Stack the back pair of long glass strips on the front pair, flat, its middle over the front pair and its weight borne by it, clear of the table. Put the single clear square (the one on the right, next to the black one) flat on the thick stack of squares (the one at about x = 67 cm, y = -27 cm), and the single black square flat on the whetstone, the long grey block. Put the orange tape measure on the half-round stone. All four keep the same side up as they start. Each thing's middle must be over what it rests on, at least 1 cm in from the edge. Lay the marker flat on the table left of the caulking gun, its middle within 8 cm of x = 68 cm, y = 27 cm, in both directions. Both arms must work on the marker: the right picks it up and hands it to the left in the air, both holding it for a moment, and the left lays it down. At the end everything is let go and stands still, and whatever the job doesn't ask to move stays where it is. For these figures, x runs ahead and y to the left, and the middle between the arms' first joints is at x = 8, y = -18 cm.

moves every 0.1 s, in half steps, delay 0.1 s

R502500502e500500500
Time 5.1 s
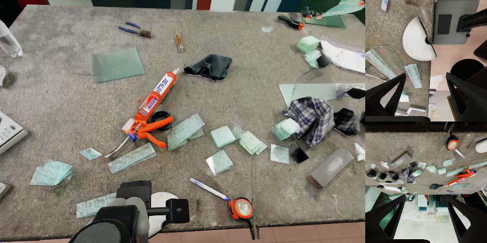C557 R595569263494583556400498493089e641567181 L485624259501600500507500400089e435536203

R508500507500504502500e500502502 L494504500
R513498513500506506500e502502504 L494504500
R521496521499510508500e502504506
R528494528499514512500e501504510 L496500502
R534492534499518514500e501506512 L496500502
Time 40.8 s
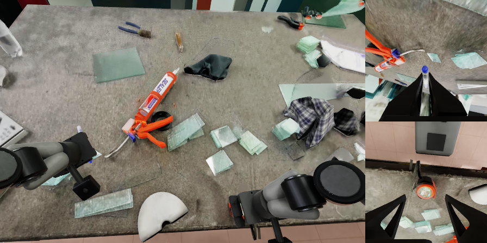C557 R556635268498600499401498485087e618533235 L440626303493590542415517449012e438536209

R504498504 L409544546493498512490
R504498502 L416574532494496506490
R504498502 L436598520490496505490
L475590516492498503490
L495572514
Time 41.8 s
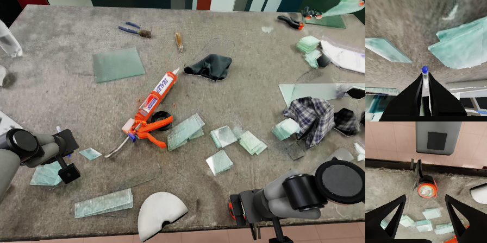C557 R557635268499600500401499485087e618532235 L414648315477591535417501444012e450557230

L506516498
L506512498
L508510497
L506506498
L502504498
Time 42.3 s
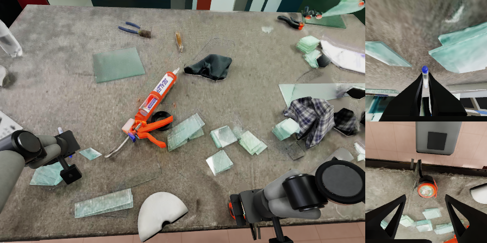C557 R557635268499600500401499485087e618532235 L414650315477591535417501444012e451558231

L506504498
L506506496
L502504498
L500504498
hold
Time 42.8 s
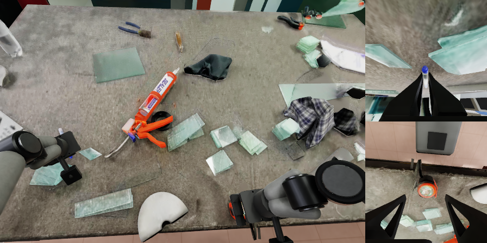C557 R557635268499600500401499485087e618532235 L415650314478591535417501444012e451559231

hold
hold
hold
L500500500500500500517
L500500500498500500517
L500500500498500500515
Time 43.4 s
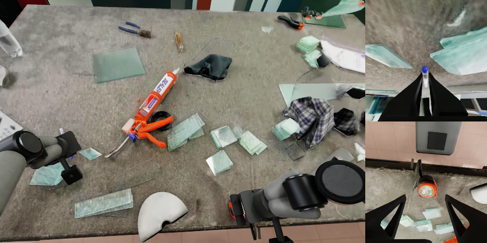C557 R557635268499600500401499485087e618532235 L415650315478591535417501444019e452559231

hold
hold
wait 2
R496518504500494500500 L505480492
R494538506500488500500 L509462485
R492552501498490500500 L501432480
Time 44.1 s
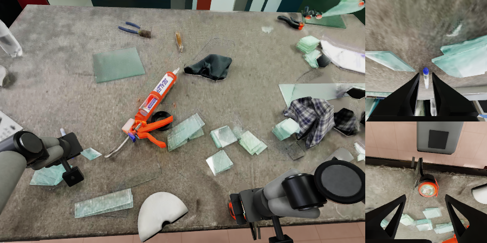C557 R557636270500600502401500483087e617533235 L418650312480593533416501446027e450556229

R492554493496494502500 L489414479504494506500
R494550494 L490404473504494506500
R496548496 L496402470504496504500
R496530494 L494420476
R496514494 L489436483504496504500
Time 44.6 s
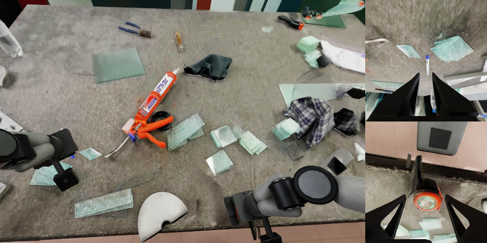C557 R556647270500600501402500479087e615540239 L423632306480592533416501446027e441541218

R498504496 L491468491
R498504496 L490490493
L492498497
L490498499
L490498499
L492498499
L496498500
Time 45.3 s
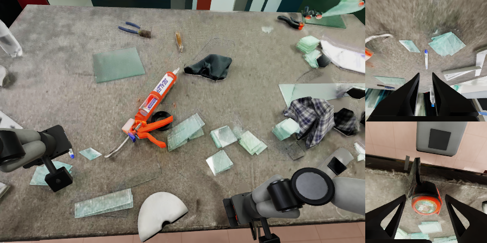C557 R556648269499600500402499479087e615541239 L422626305479592534416501445027e440536214

L494498498
L496500498
hold
hold
hold
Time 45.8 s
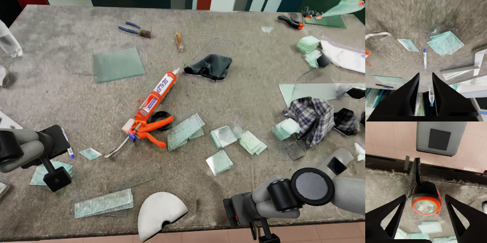C557 R556648269499600500402499479087e615541239 L421625305478591534417501444027e440536214

R500500500500500500460
R500500500500500500460
R500500500500500500460
R500500500500500498460
R500500502500500498460
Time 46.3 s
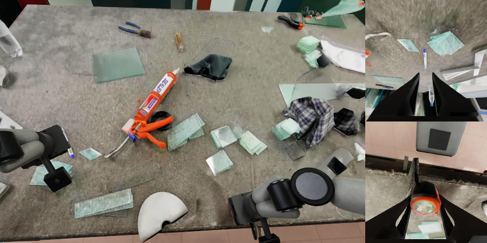C557 R556648269499600500402499479055e615541239 L421625305478591534417501444027e440536214

R500500500500500500460
R500472500
R500444500
R478426504
R455422511
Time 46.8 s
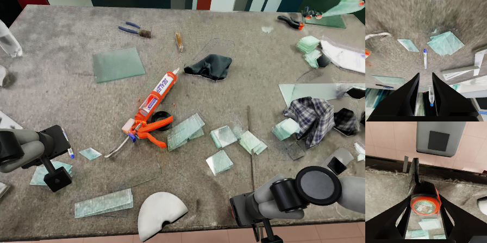C557 R556643268500600499402500480055e614539239 L421625305478591534417501444027e440536214

R411448506
R379476504
R360492500
R358498498
R358496498
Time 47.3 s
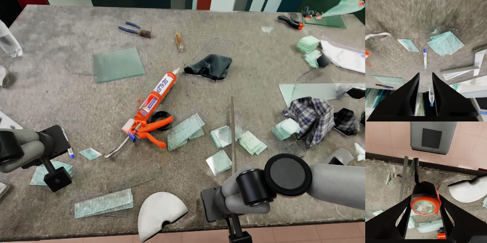C557 R532635270500600501402501479056e604540246 L421625305478591534417501444027e440536214

R354494496e407558536
R364494495e410556526
R376498493
R408508494
R428510495
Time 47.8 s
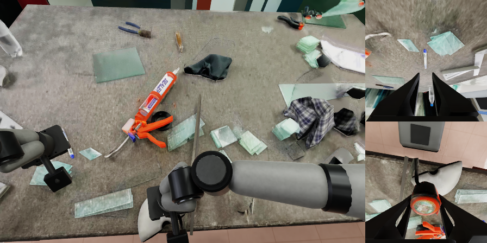C557 R501636270500600501402500479056e583551253 L421625305478591534417501444027e440536214

R462526497
R484536501
R496532500
R496524496
R492512495
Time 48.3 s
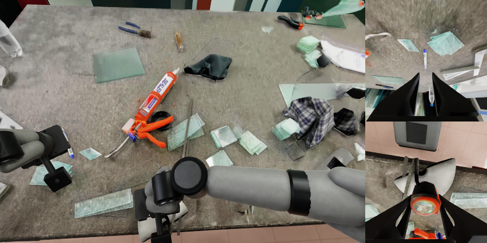C557 R496643270501600500402501479056e575557253 L421625305478591534417501444027e440536214

R492508497
R496502500
R496498500
R496498500
R496498500
R496498500
hold
R498498500500500500530
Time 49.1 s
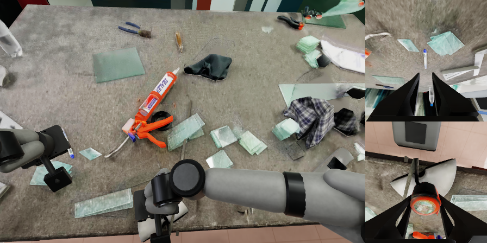C557 R495645270500600501402500479056e574558253 L421625305478591534417501444027e440536214

R498498500500500500530
R498500500500500500526
R502500502500500500507
hold
hold
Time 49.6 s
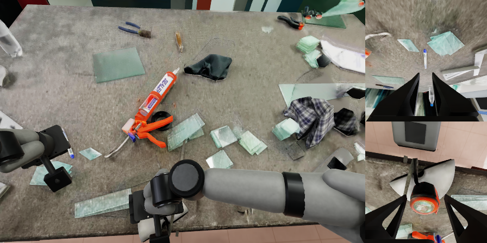C557 R494645270500600501402500479083e575557253 L421625305478591534417501444027e440536214

hold
R500474500
R500448500
R514420499
R528408500
R566416499
R592426496
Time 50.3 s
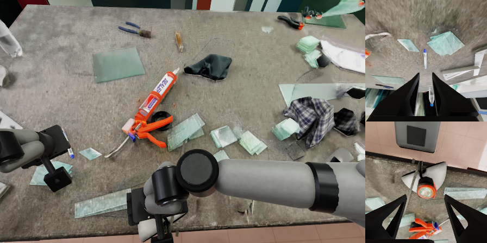C557 R497629268498600500403498477083e581550253 L421625305478591534417501444027e440536214

R588448498
R570462501
R534480496
R510492495
R500500496
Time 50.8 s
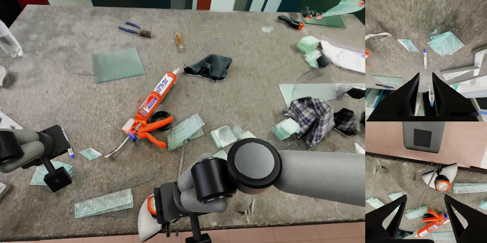C557 R512619269499600501402500480083e595539250 L421625305478591534417501444027e440536214

R500500494
R500500494
R500500494
R500500494
hold
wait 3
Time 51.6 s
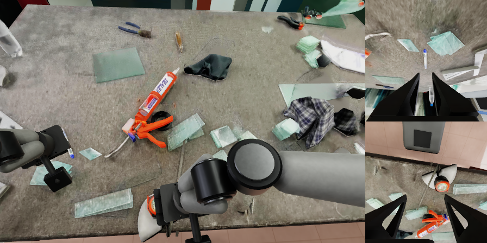C557 R512619268499600500402499479083e595539250 L421625305478591534417501444027e440536214

hold
hold
hold
hold
hold
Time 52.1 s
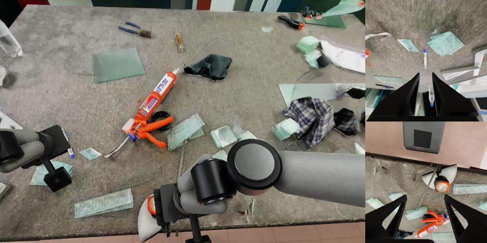C557 R512619268499600500402499479083e595539250 L421625305478591534417501444027e440536214

hold
hold
hold
hold
hold
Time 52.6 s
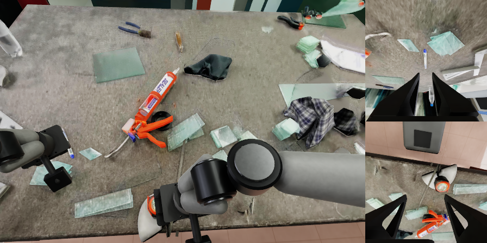C557 R512619268499600500402500479083e595539250 L421625305478591534417501444027e440536214

done
